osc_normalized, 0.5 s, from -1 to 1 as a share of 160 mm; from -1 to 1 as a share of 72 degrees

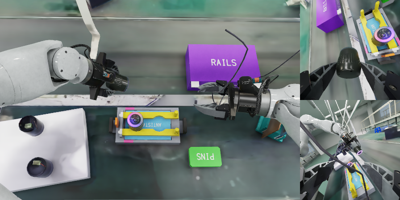R 361 -151 237, 16 98 -15, 87 -21 -45, 78. L 456 122 150, 23 -43 -87, -92 19 -34, 58. Camera 96 -2 859, 38 0 -92, 1 -100 1

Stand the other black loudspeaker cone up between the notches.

[0.029, 0.008, 0.037, 0.023, 0.012, -0.019, -1.00, -0.293, -0.752, 0.307, -0.501, -0.051, -0.053, -0.14]
